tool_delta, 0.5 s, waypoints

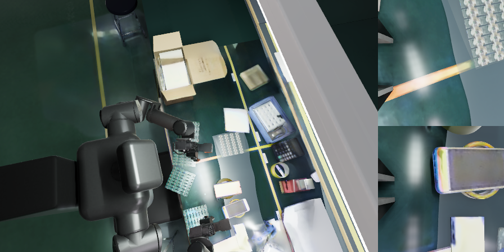R 125 1195 -143, 35 93 10, 26 1 -97, 22. L 54 1201 225, 36 93 -4, -9 -1 -100, 57. Camera 1213, 0 95 32, 100 0 0

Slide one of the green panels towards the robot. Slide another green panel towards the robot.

R472495484499502500499 L463495480502503495499
